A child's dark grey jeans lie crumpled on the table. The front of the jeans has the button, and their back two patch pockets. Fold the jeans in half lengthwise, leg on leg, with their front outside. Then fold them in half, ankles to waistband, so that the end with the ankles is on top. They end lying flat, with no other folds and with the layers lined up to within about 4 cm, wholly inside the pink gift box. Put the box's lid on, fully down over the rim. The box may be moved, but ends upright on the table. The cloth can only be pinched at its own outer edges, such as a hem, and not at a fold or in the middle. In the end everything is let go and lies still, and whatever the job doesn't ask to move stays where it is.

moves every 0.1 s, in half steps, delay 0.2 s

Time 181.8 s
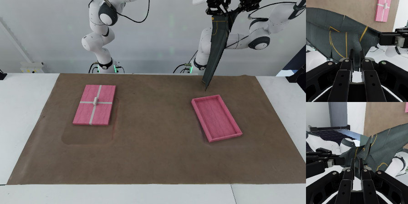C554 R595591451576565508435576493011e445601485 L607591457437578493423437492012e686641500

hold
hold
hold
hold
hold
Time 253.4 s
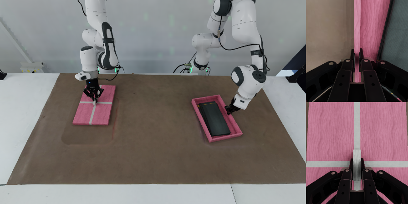C554 R408717401500589454400500500015e417587510 L633720385500600500402500478009e614591485

R500498502500500500485 L500500500500500500491
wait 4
R500492502 L494478504
R500484502 L486456510
R500468500 L461456525
R500454498 L439458539
R500448496 L431468545
R500436496 L423476552
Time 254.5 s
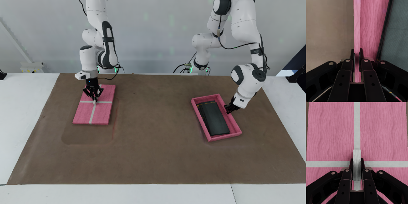C554 R408716402501589455400501500015e418587513 L631717386499600501402500479009e613591487

R500430498 L421480554
R498432498 L431482549
R504430496 L429480547496496498491
R514430496500500506490 L429480545496496496491
R518436494502500506490e553534557 L435480539494496496491
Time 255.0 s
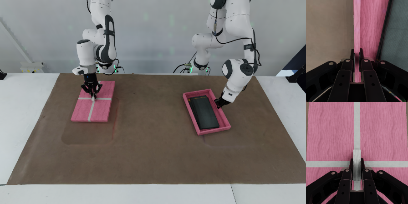C554 R408706402503589454400503500015e425590526 L616716396498600502402499480009e611588496

R542442491e547532549 L447486529494496496491
R560448487500498506490 L462494519494496496491
R568456485500498506490 L476500510494496496491
R580470486500496506490 L488504500494496498491
R588480486 L494508494494496498491
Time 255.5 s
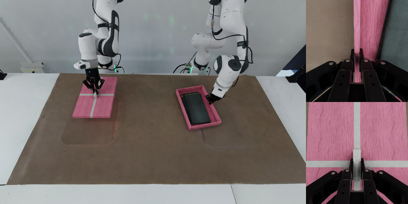C554 R415697403503589454400502498015e432596537 L605717404499600503402499480009e609586502

R592486486502496504490 L496512494496496498491
R598488486502496502490 L496508492
R602488486500494502490 L496506492
R600488484 L496502492
R604488484500494502490 L496502492
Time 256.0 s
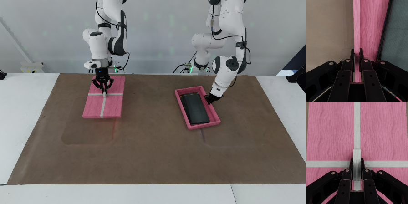C554 R431695402503589455400501496015e435598541 L605719405499600501402499479009e609586503

R606490484 L496502492
R604490484 L496502492
R606490482500496500490 L498502490498498498519
R606490480502494500490 L500502490498498498519
R602490476 L502502492500500498519
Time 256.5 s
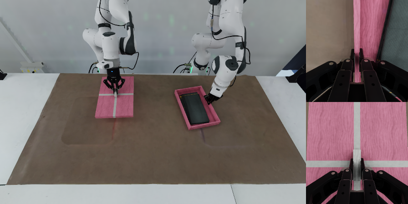C554 R446695403503589454400500493015e437600541 L604719405499600501402499478009e609586503

R605490474502494500490 L504502494500502498510
R607492472 L506502498
R607492472 L506502498
R611492472502496496490 L506502498
R615490470502494496490 L504502498
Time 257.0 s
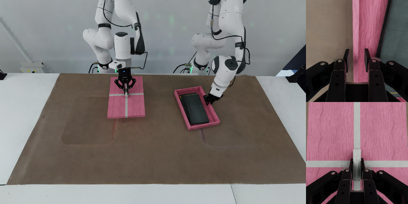C554 R465695403503589454401498490015e441602541 L603719404499600499403499477028e609586503

R613488470502494496490 L504502498
R617486472502494494490 L504472498
R619484472502494494490e507482438 L502440498
R619480472502494494490 L502416502
R621478474502494494490 L514398508
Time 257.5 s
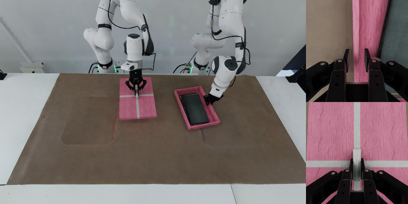C554 R481696402503589454401497487015e446603537 L604718403500600500402499478028e609586503

R625476472502494492490 L524388518
R621474472502494492490 L532390525
R623472472500494492490 L553404531
R623468472500494492490 L569418535
R621464472500494492490 L577430538
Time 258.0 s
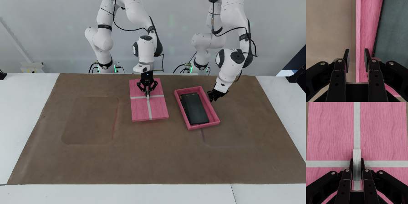C554 R498698402504589455401497484015e451605532 L606703402500600500403500477028e609586509

R623460472498494494490 L581436540
R625458472496494494490 L581438540
R621456470494496494490 L575440540
R621456468494496496490 L575438540
R621456466492496496490 L575436540
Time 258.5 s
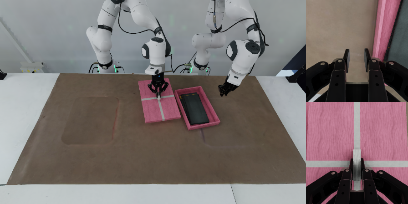C554 R514700402507590458402499480015e456607527 L619693404501600500403501476028e610585517

R619456464490496498490 L573438539
R607458464490498498490 L571440537
R591460464490500496490 L563444535
R577458466490500496490 L553450533
R569454467490500494490 L541456531
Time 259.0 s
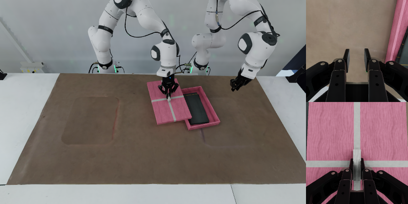C554 R532702402508591460403499477015e463613522 L636684408501600500403501476028e612586522

R561450471490500492490 L529464529500506502500
R561450473490500492490 L514474524500506502500
R561450473490500490490 L504480522500506502500
R561450475492500490490 L496486522500506504500
R561450475492500490490 L496488522500506504500
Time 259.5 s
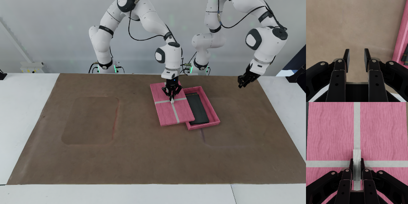C554 R537706400506591459403496477015e467617521 L644678410501600500403501475028e612586524

R559452475492500490490 L496488522500506504500
R558452477492500490490 L496488520498506504500
R558454477492500490490 L496488518498506504500
R554450479494500490490 L494490514
R552448479494500490490 L492496510
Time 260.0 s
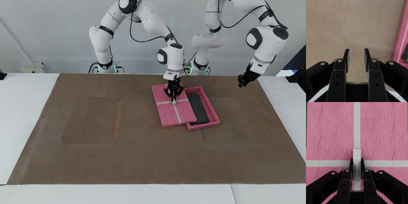C554 R540707400506591458403496478015e469619520 L644678411501600501403501477028e612586524

R548448481494500490490 L492504506
R546448481494498488490 L492508502
R546446481492498488490 L494508500
R546446481492498488490 L494504496
R542448483494500490490 L496502494
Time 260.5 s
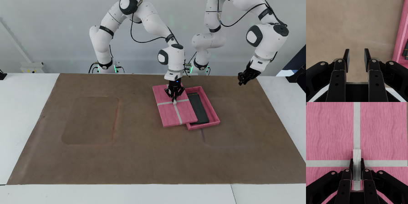C554 R541708399506591458403496478015e470620519 L644676413500600501402501478028e612586527

R532456485494500492490 L496500492
R516472490496500494490 L496500492
R502486496 L496500494
R494496500 L498500496
R494498502
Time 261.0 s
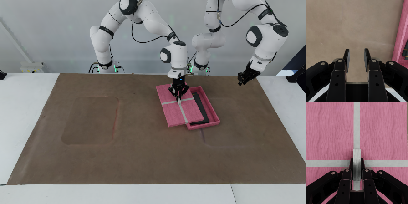C554 R547702397510589456403500477015e470620517 L643677413500600500402500478028e612586527

R494498504
R494500504
R494500504
R494500504
R494500506
R496500506
R498498506
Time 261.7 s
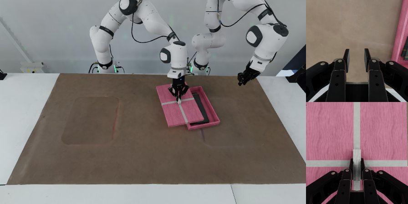C554 R547701396510589455402500478015e470620517 L643677413500600500402500478028e612586527

R498498506
R500498506
R498498504
hold
hold
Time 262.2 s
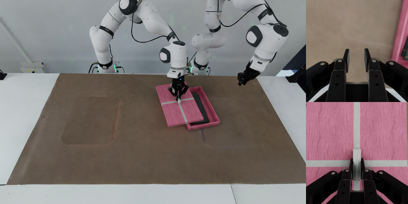C554 R547701397510589455403500478015e470620518 L643677413500600500402500478028e612586527

hold
hold
hold
hold
R532504503498500498490
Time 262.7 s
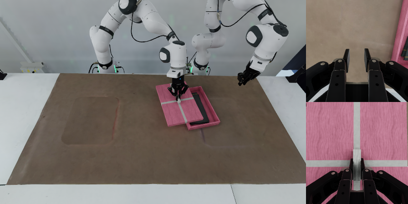C554 R546701397511589456403500478015e469619518 L643677413500600500402500478028e612586527

R560510507496500494490
R590514512496500492490
R608518510494500490490
R614522500494500490490
R614528490492502490490
R604530482492502492490
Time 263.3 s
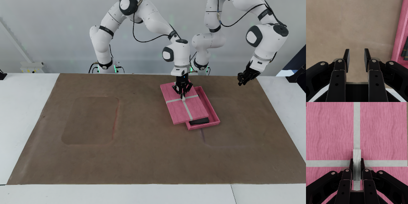C554 R556701402515588455403505476015e470621518 L643677413500600500402500478028e612586527

R596532480494502492490
R581530476496502494490
R569528475
R557524475
R552524477
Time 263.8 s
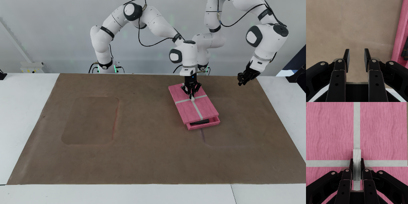C554 R570702403518586452403507476015e475628515 L643677413500600500402500478028e612586527

R550524479
R550524481
R546528483
R540534485504502502490
R534538487506502502490
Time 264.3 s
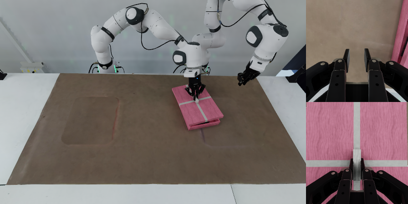C554 R577702400519585451403508476015e478633511 L643677413499600500402500478028e612586527

R530540489506502504490
R528540489506502504490
R526540489506502506490
R526538489506502506490
R524538486506500506490
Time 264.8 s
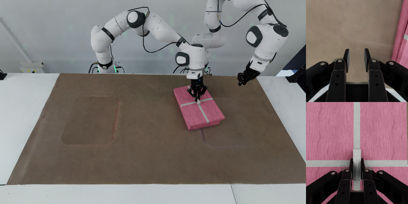C554 R579705399517586452403506477015e479637507 L643677413500600500402500478028e612586527

R522538486506500506490
R522538486506500506490
R520538486504500508490
R520540488504500508490
R520536488502500506490
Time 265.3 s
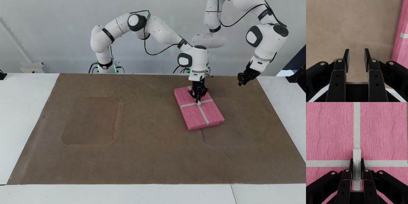C554 R581707398513588454403503477015e480641503 L643677413500600500402500478028e612586527

R518532490
R516528490
R514526492
R512524494
R512522494
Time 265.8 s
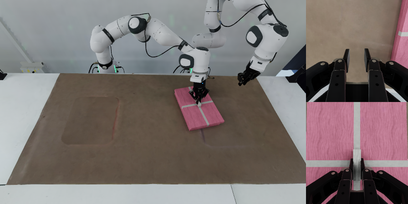C554 R582709397511589455403500477015e481644501 L643677413500600500402500478028e612586527

R512520494
R512512496
R510502498
R508498502
R506496504
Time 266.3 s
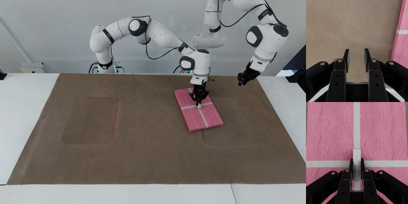C554 R582713396510589455403499477015e482646498 L643677413500600500402500478028e612586527

R504496506
R502496506
R502496506
R502498506
R502496506
R502498506
R502498506
R500498504
R500498504
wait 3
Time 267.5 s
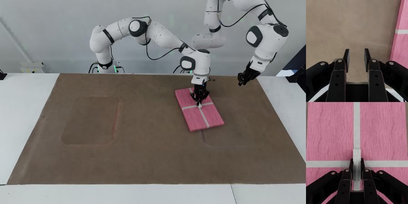C554 R583712396510589455403499477015e482647498 L643677413500600500402500478028e612586527

hold
hold
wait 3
R496502500502500500524
R496500500502500500524
R498500500502500502524
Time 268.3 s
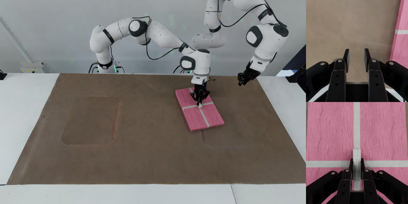C554 R584712397511589455403500477015e482647498 L643677413500600500402500478028e612586527

R498500500500500502515
R496504500
R496504500
R496504500
R496504500
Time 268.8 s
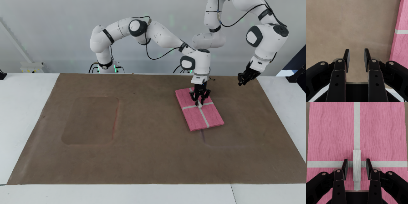C554 R584712397511589455403500477039e482647498 L643677413500600500402500478028e612586527

R498504500
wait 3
R496466516
R491430534
R479398550
R465380563
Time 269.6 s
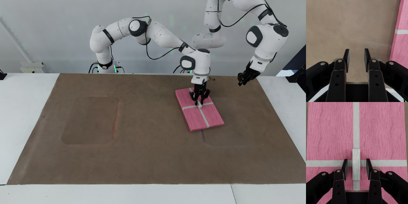C554 R583711397510589455403500477039e481645499 L643677413500600500402500478028e612586527

R441380565
R423390564
R407402560
R399412558
R397416558
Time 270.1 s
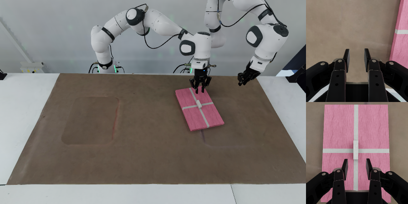C554 R579689407511588454403500477039e477633510 L643677413500600500402500478028e612586527

R399418558
R401418558
R403418558
R427446543
R453474527
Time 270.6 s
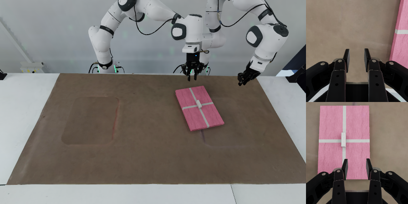C554 R564671416511588454403500477039e467618524 L643677413500600500402500478028e612586527

R474496509
R484506498
R490504492
R492500494
R498498496
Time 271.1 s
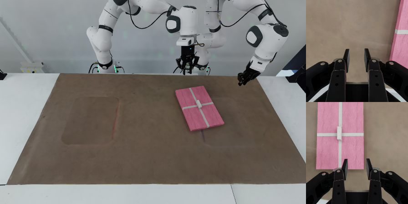C554 R557666421511589457403501477039e460611529 L643677413500600500402500478028e612586527

hold
hold
hold
hold
hold
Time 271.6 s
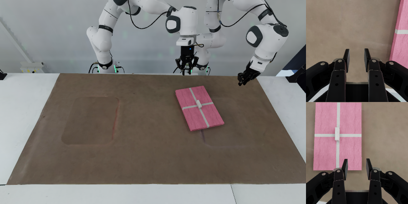C554 R556666420510589455403499477039e460611529 L643677413500600500402500478028e612586527

hold
hold
hold
hold
hold
hold
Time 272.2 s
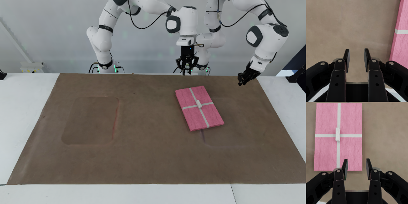C554 R556666420510589455403499477039e460611529 L643677413500600500402500478028e612586527

hold
hold
hold
hold
hold
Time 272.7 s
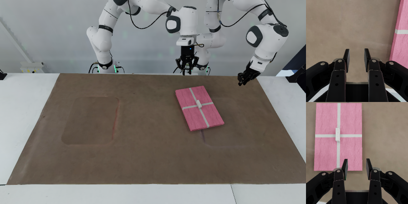C554 R556666420510589455403499477039e460611529 L643677413500600500402500478028e612586527

hold
hold
hold
hold
hold
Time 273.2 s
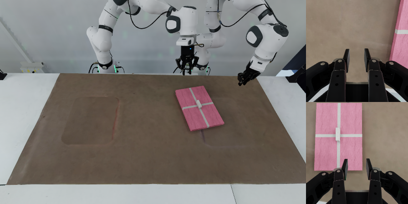C554 R556666420510589455403500477039e460611529 L643677413500600500402500478028e612586527

done
